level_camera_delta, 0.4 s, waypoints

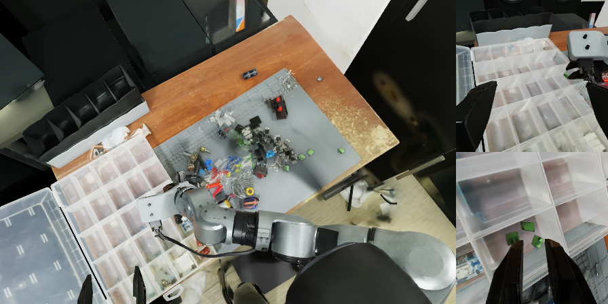R -144 710 120, -49 84 25, -19 -38 91, 18. L -212 593 -49, -14 25 96, 99 -6 16, 82. Camera 748, -1 96 30, 100 1 0

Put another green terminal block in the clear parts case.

R497497499500499501507 L500500500
